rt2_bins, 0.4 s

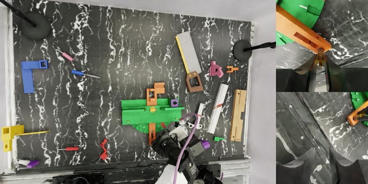R 15 -16 79, 68 50 -54, 73 -53 44, 27. L 183 -27 49, 0 -1 -100, -66 -75 1, 12. Camera 458 179 723, -6 -18 -98, 2 -98 18

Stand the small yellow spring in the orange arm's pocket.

0 128 128 128 128 128 128 179 128 127 126 128 128 125 255
